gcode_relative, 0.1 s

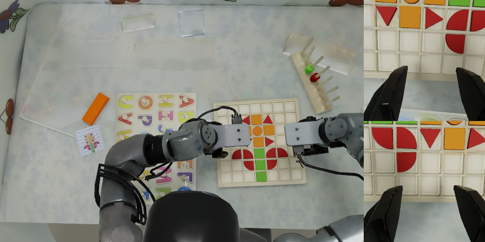R 239 -214 46, -4 37 -93, 100 8 -1, 52. L 226 -33 45, 2 -37 -93, -100 -9 1, 52. Camera 132 -13 876, 17 10 -98, 4 -99 -10

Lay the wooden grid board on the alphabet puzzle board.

T1 G91 G1 X0.8 Y0.2 Z-2.8 A0.0 B0.0 C0.0 S50.3
T2 G91 G1 X0.0 Y-0.9 Z-3.9 A0.0 B0.0 C0.0 S50.3
